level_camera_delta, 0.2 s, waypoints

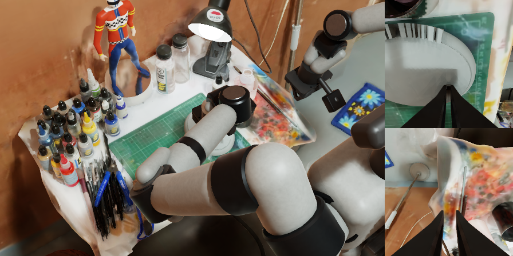R 269 1025 835, -8 99 11, -81 0 -58, 15. L 47 1070 729, 0 100 1, 51 1 -86, 5. Camera 1105, 0 81 58, 100 0 0

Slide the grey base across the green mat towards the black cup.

R500500500500500500499 L501495510500493500495
